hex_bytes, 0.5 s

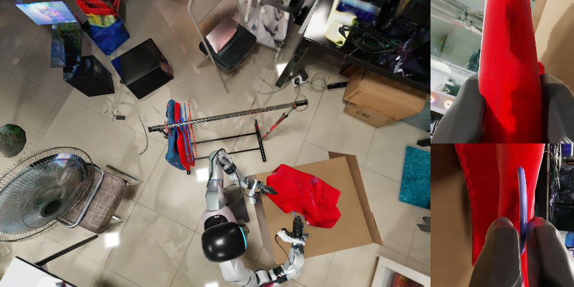R 398 1049 -177, 25 36 90, 22 -92 31, 3. L 288 1073 -61, 92 0 -40, -15 92 -37, 22. Camera 1222, 0 98 18, 100 0 0

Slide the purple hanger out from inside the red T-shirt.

7EC80286B800800800FFF7F17FF800800800800FFF
